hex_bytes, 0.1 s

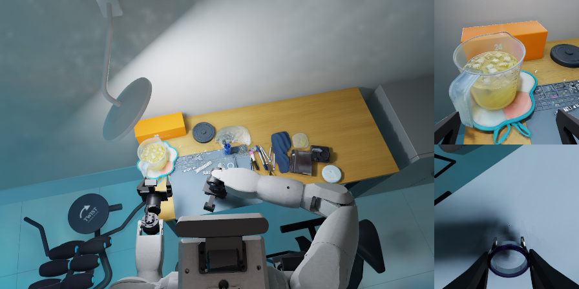R 0 1295 367, -1 100 -1, -94 -1 33, 39. L -251 1189 399, -4 32 95, 100 2 3, 89. Camera 1327, 0 90 43, 100 0 0

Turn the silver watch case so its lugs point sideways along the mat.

7E88077FC7FC8068E79F580080080080080080001C
